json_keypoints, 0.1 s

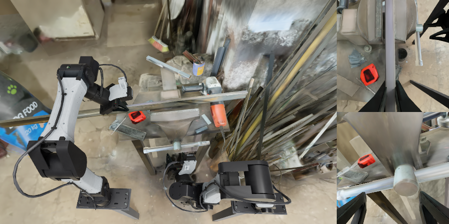R 165 22 61, 94 29 -16, 22 -92 -34, 67. L 288 217 243, 8 -60 -80, -99 -13 -1, 10. Camera -120 39 892, 52 2 -86, 3 -100 -1
{"right": {"points": [51.4, -11.9, 80.4, 155.2, 62.2, 75.2, 174.1, -17.3, 46.1]}, "left": {"points": [277.8, 288.8, 338.8, 272.8, 215.4, 242.8, 302.9, 219.4, 243.0]}}

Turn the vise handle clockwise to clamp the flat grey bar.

{"right": {"points": [52.7, -16.9, 74.5, 159.1, 52.7, 64.5, 175.4, -28.8, 41.8]}, "left": {"points": [279.1, 288.9, 333.3, 277.2, 215.4, 237.9, 297.1, 217.9, 237.7]}}
